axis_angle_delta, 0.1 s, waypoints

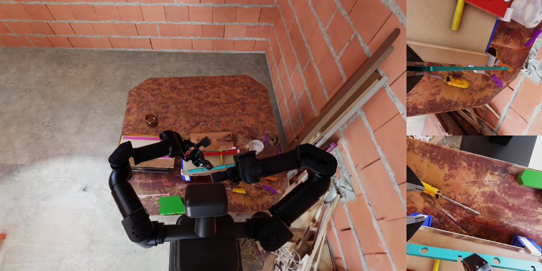R 268 -146 225, 10 11 -99, 96 24 13, 32. L 367 -43 158, -27 -68 -69, -90 -9 43, 6. Camera -90 4 1328, 49 -1 -87, -4 -100 -1

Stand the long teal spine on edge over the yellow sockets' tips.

right position: 0.0 0.0 0.0; rotation: 0.12 0.61 0.78 0.2; gripper: 3.4
left position: 0.7 0.2 -0.1; rotation: 0.03 -0.99 -0.13 3.7; gripper: 0.0
